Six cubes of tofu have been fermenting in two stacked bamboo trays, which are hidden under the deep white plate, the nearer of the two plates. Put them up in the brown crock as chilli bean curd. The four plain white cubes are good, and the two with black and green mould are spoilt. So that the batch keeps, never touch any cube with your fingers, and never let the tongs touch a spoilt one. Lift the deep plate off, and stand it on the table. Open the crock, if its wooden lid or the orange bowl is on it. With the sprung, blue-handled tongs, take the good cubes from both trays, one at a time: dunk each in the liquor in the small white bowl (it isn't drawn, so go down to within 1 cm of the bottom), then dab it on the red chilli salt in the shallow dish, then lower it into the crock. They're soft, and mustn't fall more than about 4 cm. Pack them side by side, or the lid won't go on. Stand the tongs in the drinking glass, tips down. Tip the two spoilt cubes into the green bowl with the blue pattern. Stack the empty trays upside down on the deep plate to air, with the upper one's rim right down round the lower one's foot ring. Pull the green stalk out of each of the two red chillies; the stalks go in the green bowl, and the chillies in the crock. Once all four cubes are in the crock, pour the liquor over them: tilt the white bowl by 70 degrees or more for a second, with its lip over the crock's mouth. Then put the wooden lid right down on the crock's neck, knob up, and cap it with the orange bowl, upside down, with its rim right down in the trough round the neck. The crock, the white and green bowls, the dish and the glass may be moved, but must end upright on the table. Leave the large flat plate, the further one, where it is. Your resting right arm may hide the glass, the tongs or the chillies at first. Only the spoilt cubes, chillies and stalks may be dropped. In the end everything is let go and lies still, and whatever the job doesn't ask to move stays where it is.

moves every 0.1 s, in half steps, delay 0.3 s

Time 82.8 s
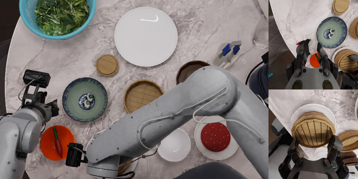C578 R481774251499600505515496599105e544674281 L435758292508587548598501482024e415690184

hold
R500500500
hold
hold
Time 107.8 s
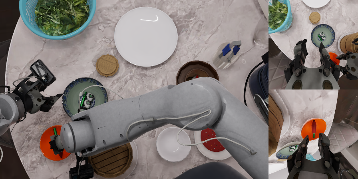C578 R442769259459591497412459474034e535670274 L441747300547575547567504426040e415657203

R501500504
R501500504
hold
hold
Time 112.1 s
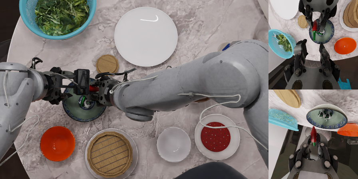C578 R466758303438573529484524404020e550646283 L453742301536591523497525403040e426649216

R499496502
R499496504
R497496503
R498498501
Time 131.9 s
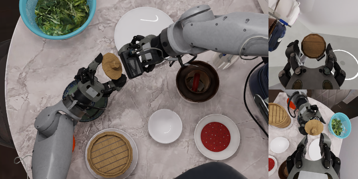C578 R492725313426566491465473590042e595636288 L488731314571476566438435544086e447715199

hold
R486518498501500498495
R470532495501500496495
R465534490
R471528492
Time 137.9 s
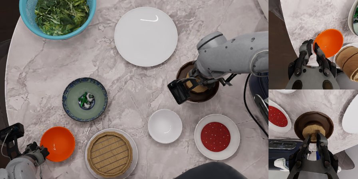C578 R553761309500600501452499588021e598636288 L424777256501593537591484537005e412687160

hold
R500500500500500500527 L501482498
R500500500500500500527 L502462499
R500478500500500500521 L516436511500498487496
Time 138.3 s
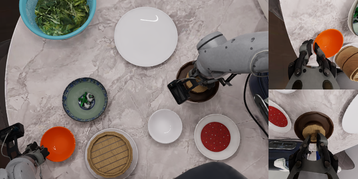C578 R553761309500600501452499588021e598636288 L424777256502593537591484537005e411687160

R501456498500500500505 L527424522497496474496
R473430494496504515524 L545430532494492455496
R443416488491508531524 L558440538494488442496
R417414484489510545516 L565448542493486438496
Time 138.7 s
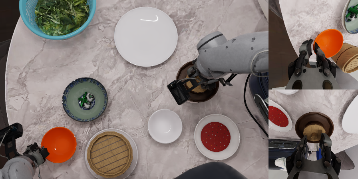C578 R553759309500600501452499588046e599635287 L427770255508594534589478539005e411685159

R406418481489512551500e577516479 L565448540491486437496
R404422478487512552500e574532482 L565448540491488437496
R403422476484512554500 L565448540491488437496e525548534
R405422476485512552500 L568450539492486435496e530552534
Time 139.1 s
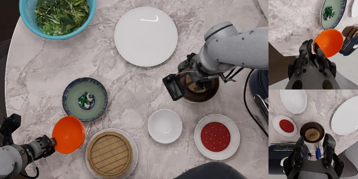C578 R540744305478597495457495590070e608631282 L440759261543585531570447549005e411687164

R407424477487514552500 L570452537490486433496
R407424477485512552500 L567454534490488435496
R408428473483512551500 L567450536489488436496
R417434476487510546500e512542508 L570452533489486436496
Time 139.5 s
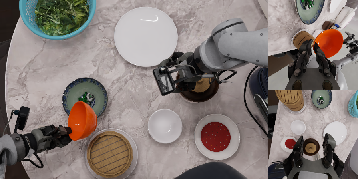C578 R520728300443581489468490594070e619637280 L455749268575559531535426558005e416696171

R428444475488508540500e505542510 L570452533490486435496
R451460484490506528500 L570454533490488435496
R468478487493504517500 L568452532490488435496
R485490496498502508500 L564454529491490437496
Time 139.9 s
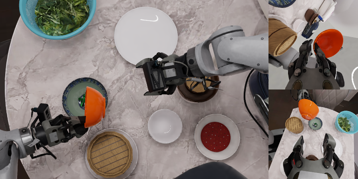C578 R504715296420559488478490597070e622642281 L467740274590528535499424565004e422704176

R495496494 L559460528492490443496
L540470520495492461496
L526478512497494474496
L508488507500498487496
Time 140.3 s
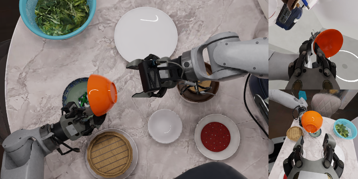C578 R496709294412546488482491598070e621646282 L482730281589485543457441568004e434715179

L506492502
L499496502
L501496502
L502496501
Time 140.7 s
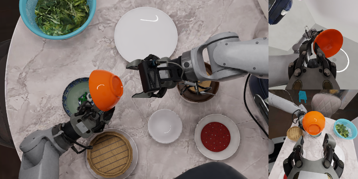C578 R496709294412546488482491598070e621646282 L487727283584472546446451568004e440719179

L502494501
L502496501
hold
hold
hold
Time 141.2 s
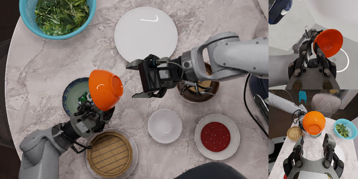C578 R496709294412546488482491598070e621646282 L487727283584472546446451568004e440719179

hold
R476510495500502500500
R451520490501506502500
R452524486
R465524486
R482514497499498498460
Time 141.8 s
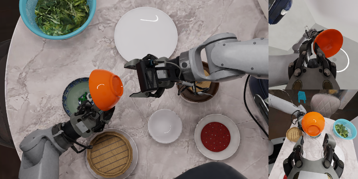C578 R495709294412545489484491598070e620646283 L487726283584471546446450568004e440719179

R492506498498498499460
R499502502500500500467
R501504498500500500474 L500496500
R501504498500500500474 L500496500
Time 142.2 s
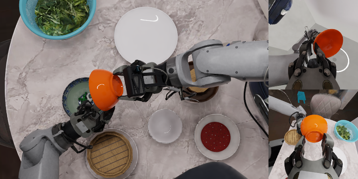C578 R487712292411545490484491598059e612646287 L487726283584471546446450568004e440719179

R501504498500500500474
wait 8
L500496500500500500514
L500496500500500500510
L500498500500500500507
L498506501
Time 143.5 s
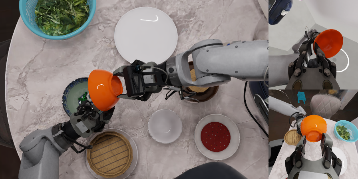C578 R487712293411545490484491598052e612646287 L487727283584472546446450568005e440719179

L498506499
hold
hold
hold
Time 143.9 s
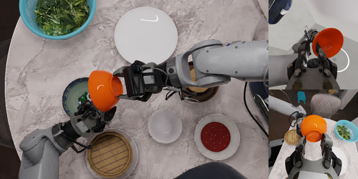C578 R487713292411545490484491598052e612646287 L487726283584471545446450568014e440719179

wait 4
L500500500500500500513
L500500500500500500513
L500500500500500500508
hold
hold
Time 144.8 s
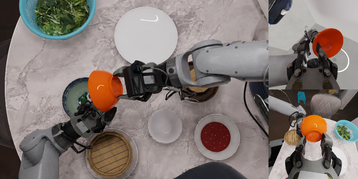C578 R487713292411545490484491598052e612646287 L487726283584472546446450568021e440719179

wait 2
R522492504501500496490 L476510495
R546486507502500494490 L453522488
R579508523503502474490 L443522488517500526500
R603536532505502454490 L449514489535504550500
R610542536507502446490e541492472 L452500492548508564500
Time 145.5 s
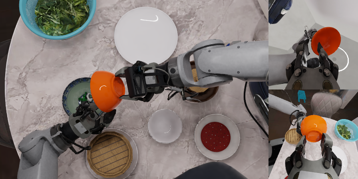C578 R490713292412547490484491598052e614645285 L484727282584471545446451568026e439718179

R608542536509502446490e529496479 L458496494553508570500
R606540535509500448490 L462492493556508573500
R608544536507500448490 L465492492556510573500
R608546536507502446490 L467492492549510566500
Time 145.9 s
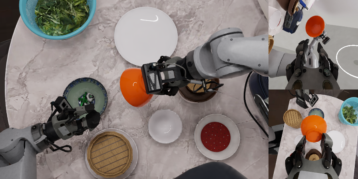C578 R511722297433574492481493598052e622643280 L474731279592492538472419552026e431711181

R609548534508500444490 L469492493547508562500
R606550531507498446490e480496513 L479494494533506543500
R604552530507500448490e477506516 L489496495520504525500
R568560516503500468490 L496498499509502511500e485480494
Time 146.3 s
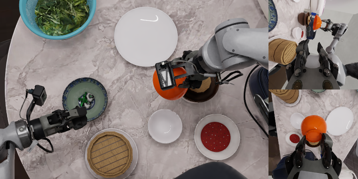C578 R531731303461592496480496598052e623640279 L467731279591522535515403521026e423704179

R540566507501500484490 Le486482498
R521554500498500493490
R511536499
R502516501
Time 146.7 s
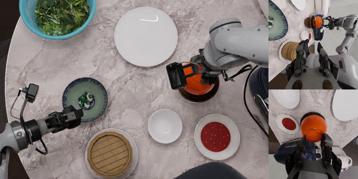C578 R551743309494600501478498598052e618639282 L464730278586535538536407504026e419699175

R502506501e506510500
Re507508498
hold
hold
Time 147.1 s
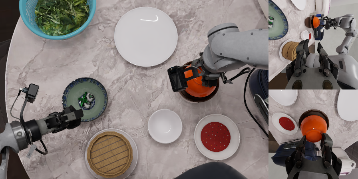C578 R553749309496600500478499598052e616642284 L464730278586535538536407504026e418698175

hold
R500508500
R498518499
R497532497
R498540499
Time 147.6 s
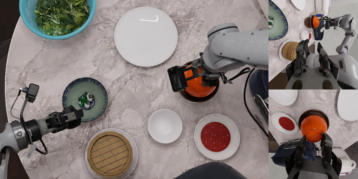C578 R553750309496600500478499598052e616643284 L464730278586535538536407504026e418698176

R501530498
R501516498
R498508499
R498504499
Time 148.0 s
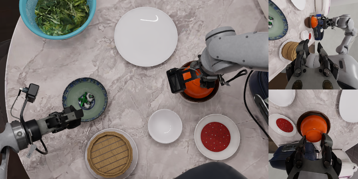C578 R552755309496600500478499598052e615645285 L464730278586535538536407504026e418698176

R501504498
R501504498
R501504498
R501504498
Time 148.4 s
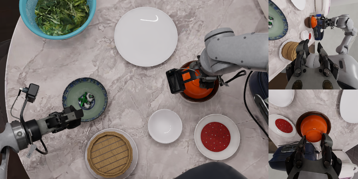C578 R552757309496600501478499598052e614646286 L464730278586535538536407504026e418698176

R501504496
R501504496
R503504497
R503504497
R501504496500500500520
R503504497500500500520
R503504497500500500518
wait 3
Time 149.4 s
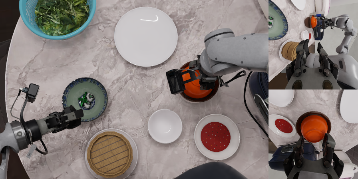C578 R552757309496600501478499598069e614646286 L464730278586535538536407504026e418698176

hold
R500472500
R500446500
R517416507
R537400509
R535422510e564500458
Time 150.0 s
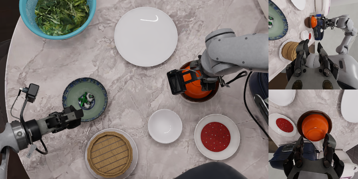C578 R553754309497600500478499598071e616645285 L464730278586535538536407504026e418698176

R522448511e546510472
R510476503
R499488504
R498496501
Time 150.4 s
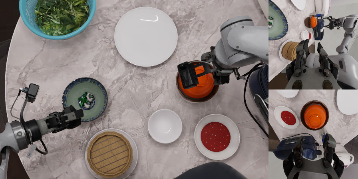C578 R559739310497600500478499597071e625642278 L464730278586535538536407504026e418698176

R498496501
R498496501
R498496501
hold
